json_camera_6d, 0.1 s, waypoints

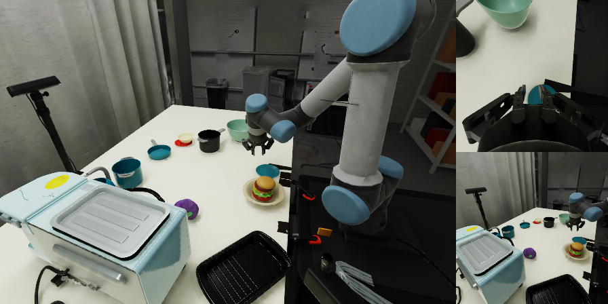R 134 -2 1027, 13 58 80, 99 -6 -12, 32. Camera 608, 0 -86 -51
{"arm": {"position": [0.134, -0.002, 1.027], "rotation": [0.020, -0.810, 0.586, 0.991, -0.060, -0.116], "gripper": 0.032}}

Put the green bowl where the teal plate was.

{"arm": {"position": [0.077, -0.061, 1.097], "rotation": [-0.291, -0.693, 0.660, 0.946, -0.312, 0.089], "gripper": 0.032}}
